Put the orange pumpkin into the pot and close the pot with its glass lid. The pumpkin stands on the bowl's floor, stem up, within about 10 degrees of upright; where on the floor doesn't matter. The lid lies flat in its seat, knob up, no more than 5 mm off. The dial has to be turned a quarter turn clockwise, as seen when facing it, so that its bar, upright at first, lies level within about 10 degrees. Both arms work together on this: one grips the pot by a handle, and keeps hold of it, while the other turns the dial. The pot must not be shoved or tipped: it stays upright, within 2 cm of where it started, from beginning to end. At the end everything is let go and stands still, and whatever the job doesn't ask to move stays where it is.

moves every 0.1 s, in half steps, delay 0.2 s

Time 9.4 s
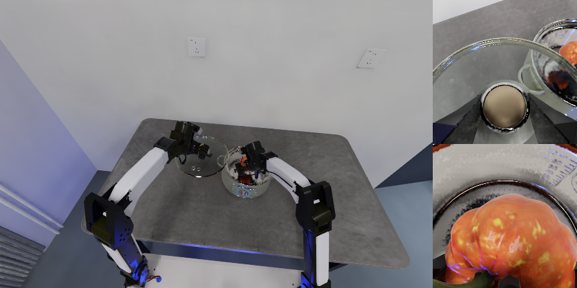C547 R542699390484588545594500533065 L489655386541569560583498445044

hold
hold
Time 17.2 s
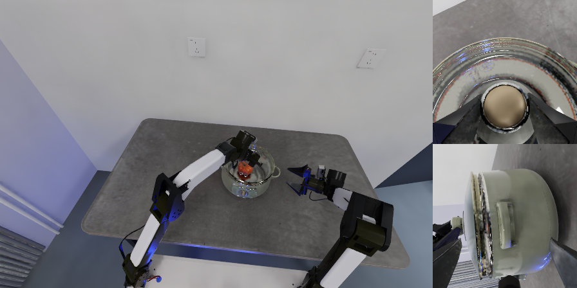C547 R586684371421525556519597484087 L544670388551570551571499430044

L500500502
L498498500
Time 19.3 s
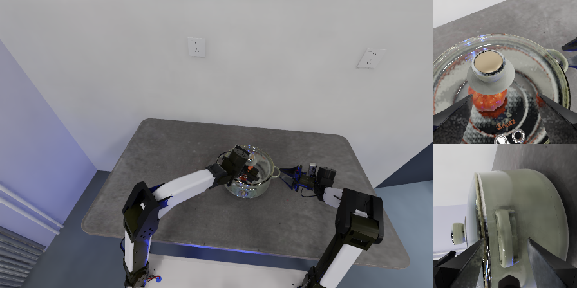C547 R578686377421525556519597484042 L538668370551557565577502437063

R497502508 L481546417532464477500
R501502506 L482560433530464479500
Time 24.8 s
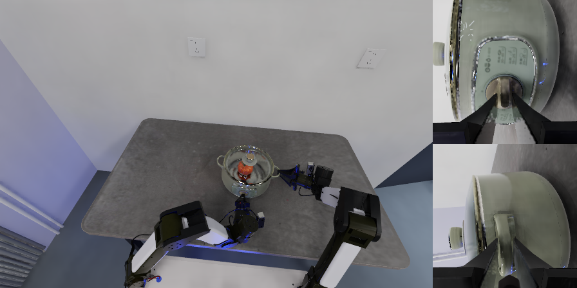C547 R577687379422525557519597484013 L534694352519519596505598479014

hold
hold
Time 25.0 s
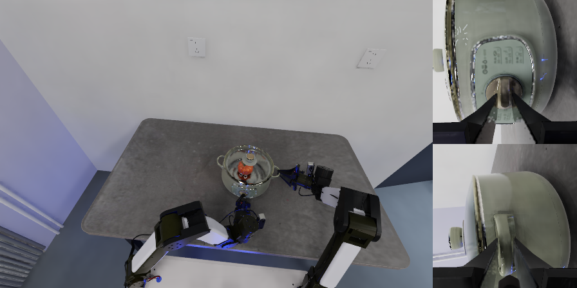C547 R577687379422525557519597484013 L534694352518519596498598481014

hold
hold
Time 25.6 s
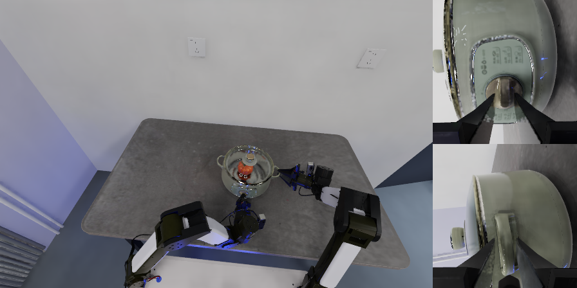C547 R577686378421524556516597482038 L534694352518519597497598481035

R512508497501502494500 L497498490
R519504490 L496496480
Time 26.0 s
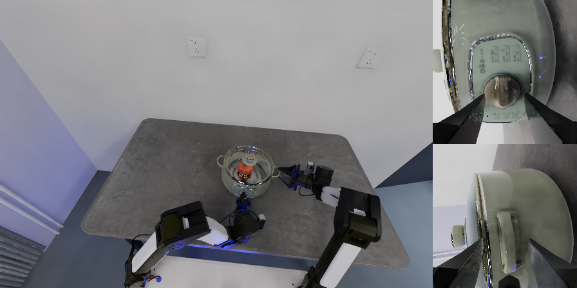C547 R577686378421525556518597483044 L534695351517519597496598481039

R560450455 L487446425
R558432453 L485428425
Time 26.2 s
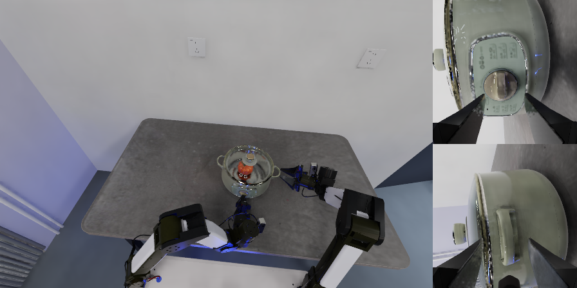C547 R581684375421525557519597483044 L533693346518519596495598481039

R541440460 L485436445
R523464470 L487458463
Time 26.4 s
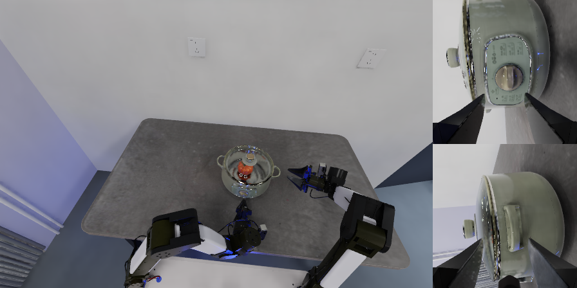C547 R588679372422525557519597483044 L532688339518519596495598482039

R509490483 L491482485
R499496492 L497490494
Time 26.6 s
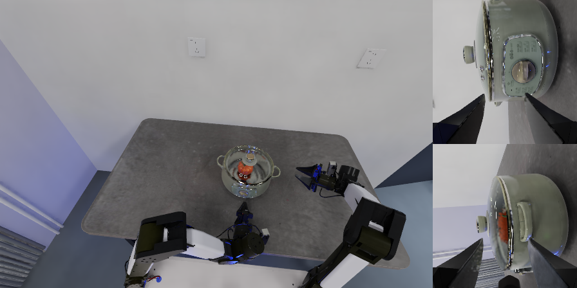C547 R593672368422525558519597483044 L531682334518519597495598482039

R498500496 L500492498
L500492498
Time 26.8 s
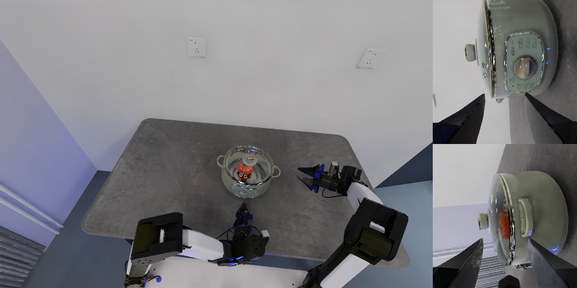C547 R593672368422525557519597483044 L531681333518519597495598482039

L498492498
L500492498
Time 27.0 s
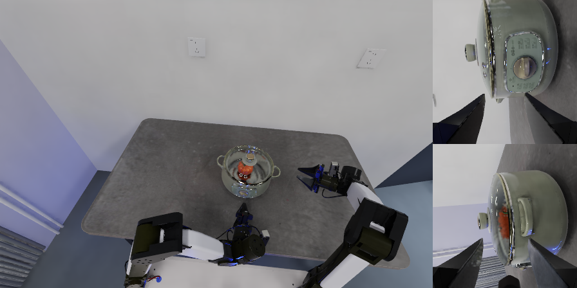C547 R593672367422525557519597483044 L531681333518519597495598481039

L500494498
hold
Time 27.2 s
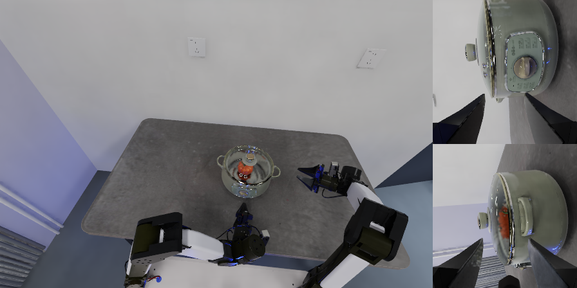C547 R593672367421525557519597483044 L531681333518519597495598482039

hold
hold
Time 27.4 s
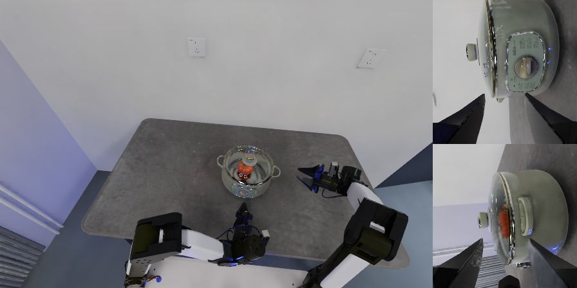C547 R592672367421525556519597483044 L531681333518519597496598482039

hold
hold
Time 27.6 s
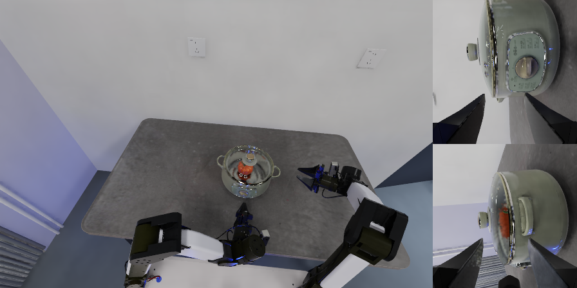C547 R592672367421525556519597483044 L531680333518519597496598482039

hold
hold
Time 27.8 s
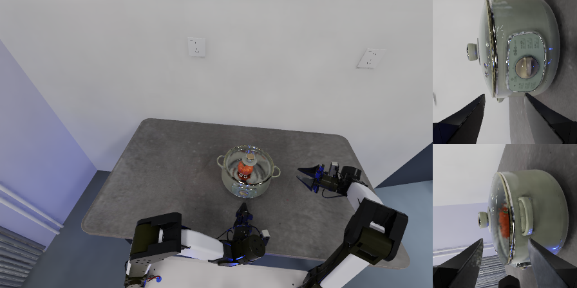C547 R592672367421525556519597483044 L531680333518519597496598482039

hold
hold
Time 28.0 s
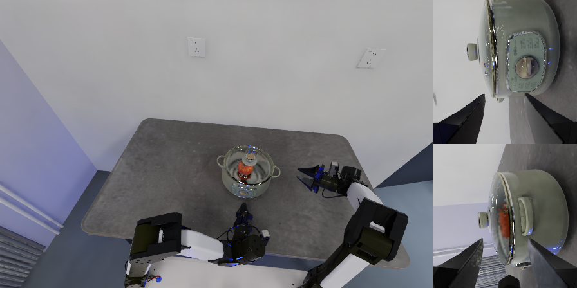C547 R592672367421525556519597483044 L531680333518519597496598482039

hold
hold
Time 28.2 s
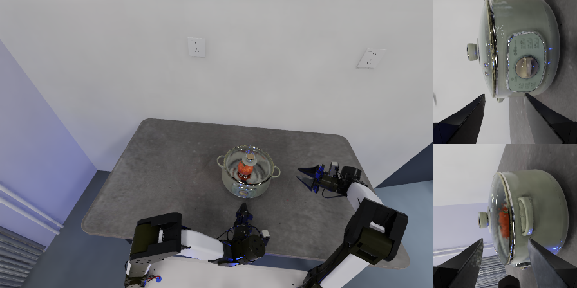C547 R592672367421525556519597483044 L531680333518519597496598482039

hold
hold
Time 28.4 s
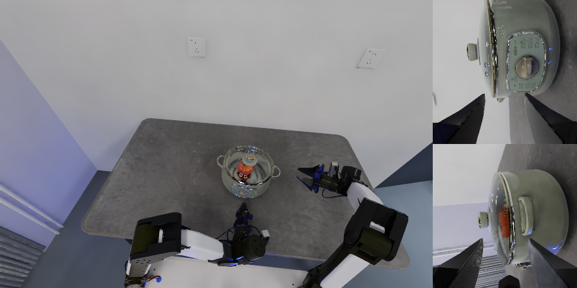C547 R592672367421525556519597483044 L531680333518519597496598482039

hold
hold
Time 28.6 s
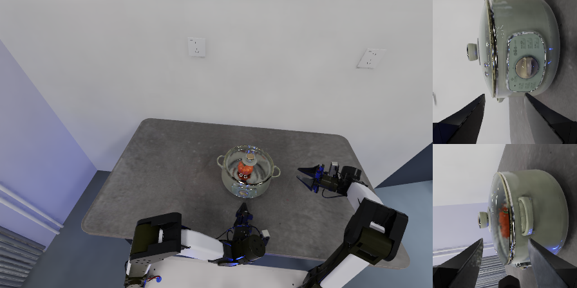C547 R592672367421525556519597483044 L531680333518519597496598482039

done
